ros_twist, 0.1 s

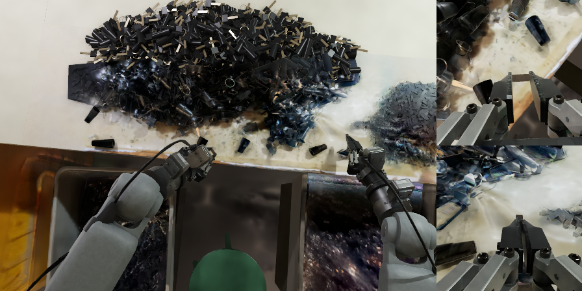R 863 -389 53, 77 19 -61, 24 -97 0, 6. L 791 -16 60, 42 -44 -79, -73 -69 0, 17. Camera 684 -36 947, 14 0 -99, 9 -100 1

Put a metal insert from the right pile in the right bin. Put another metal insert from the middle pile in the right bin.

right_twist: {linear: {x: -0.003, y: 0.005, z: -0.002}, angular: {x: 0.00, y: 0.00, z: 0.00}}
right_gripper: {position: 0.000}
left_twist: {linear: {x: 0.001, y: -0.002, z: 0.004}, angular: {x: 0.00, y: 0.00, z: 0.00}}
left_gripper: {position: 0.000}
